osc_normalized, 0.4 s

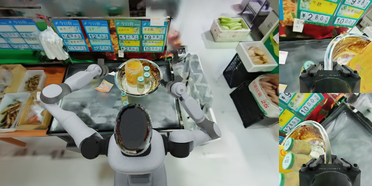R 541 -191 311, 69 28 -67, -31 -72 -62, 18. L 697 145 305, 58 -51 -63, -37 -86 34, 21. Camera -177 -28 1324, 52 0 -85, -3 -100 -2

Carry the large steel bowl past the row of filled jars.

[-0.059, 0.438, 0.001, 0.003, 0.002, 0.188, 1.00, -0.318, 0.534, 0.000, -0.001, 0.000, 0.196, 1.00]
